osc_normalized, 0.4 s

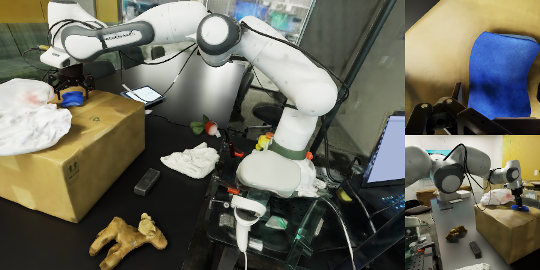R 836 77 277, 19 -5 -98, -59 -81 -7, 90. Camera 185 661 647, 16 -84 -52, -95 -28 16

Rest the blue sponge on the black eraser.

[-0.001, 0.002, -0.002, 0.000, 0.000, 0.000, -0.99]
